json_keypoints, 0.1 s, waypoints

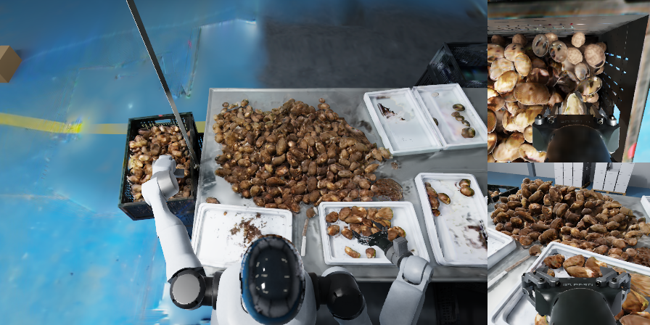R 308 -459 144, 75 31 -58, 38 -92 0, 102. L 562 504 -40, 2 21 -98, -100 -9 -4, 42. Camera -93 42 1402, 50 2 -86, 1 -100 -2
{"right": {"points": [217.5, -496.0, 214.5, 284.3, -402.7, 144.2, 330.9, -515.3, 144.7]}, "left": {"points": [559.6, 478.8, 77.6, 531.2, 501.3, -40.9, 592.5, 506.8, -38.5]}}

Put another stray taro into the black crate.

{"left": {"points": [559.2, 480.0, 66.8, 550.4, 504.3, -50.8, 570.3, 506.2, -50.2]}}
